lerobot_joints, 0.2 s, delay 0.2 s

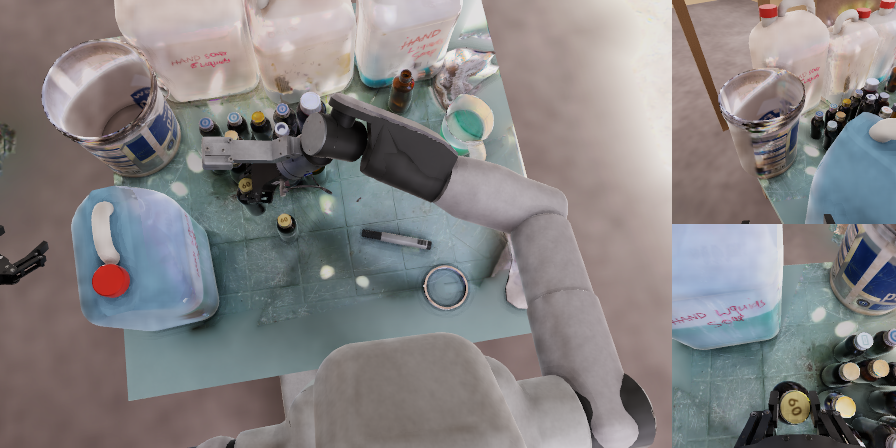R joints 66 10 -66 -83 28 62 43, 424 173 218, 7 58 -81, 99 -11 1, 28. L joints 41 60 -64 -91 -32 32 -73, 364 527 301, 71 -40 -58, -50 -87 -2, 70. Camera 121 63 1099, 23 -4 -97, -16 -99 0
{"right_j1.pos": 65.9, "right_j2.pos": 9.5, "right_j3.pos": -66.0, "right_j4.pos": -82.6, "right_j5.pos": 28.0, "right_j6.pos": 61.9, "right_j7.pos": 42.6, "right_grip.pos": 40, "left_j1.pos": 41.5, "left_j2.pos": 59.8, "left_j3.pos": -63.6, "left_j4.pos": -91.3, "left_j5.pos": -31.8, "left_j6.pos": 31.6, "left_j7.pos": -72.7, "left_grip.pos": 100}

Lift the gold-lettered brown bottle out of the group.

{"right_j1.pos": 59.1, "right_j2.pos": 9.9, "right_j3.pos": -71.2, "right_j4.pos": -79.0, "right_j5.pos": 28.1, "right_j6.pos": 52.7, "right_j7.pos": 36.9, "right_grip.pos": 0, "left_j1.pos": 41.5, "left_j2.pos": 59.8, "left_j3.pos": -63.6, "left_j4.pos": -91.3, "left_j5.pos": -31.8, "left_j6.pos": 31.6, "left_j7.pos": -72.7, "left_grip.pos": 100}
